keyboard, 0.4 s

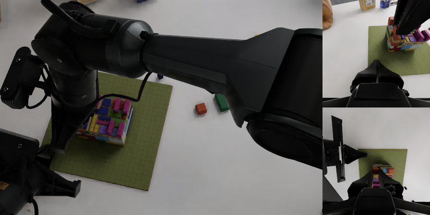R -145 613 255, -14 99 -1, 22 4 98, 14. L -201 674 217, 21 68 70, 96 0 -29, 0. Camera 688, -2 92 40, 100 2 0

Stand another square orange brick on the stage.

R> x14 L> r1
